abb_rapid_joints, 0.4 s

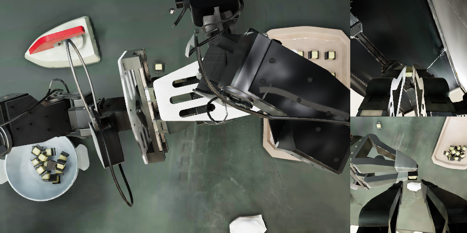R joints -25 24 -39 -1 104 52, 206 -52 269, 0 0 -100, 21 -98 0, 29. L joints 32 22 28 32 -70 9, 213 -47 237, 4 -96 27, 87 17 47, 17. Camera 145 7 861, 7 0 -100, -1 -100 0
T_ROB_R: MoveAbsJ [-25.2,24.0,-38.9,-1.3,103.8,52.1], vmax, fine, tool0;
T_ROB_R: g_MoveTo 28.7;
T_ROB_L: MoveAbsJ [32.2,22.4,27.5,32.1,-69.5,9.1], vmax, fine, tool0;
T_ROB_L: g_MoveTo 16.8;

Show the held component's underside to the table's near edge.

T_ROB_R: g_MoveTo 29.8;
T_ROB_L: MoveAbsJ [31.7,20.8,27.3,31.8,-69.0,7.9], vmax, fine, tool0;
T_ROB_L: g_MoveTo 1.6;
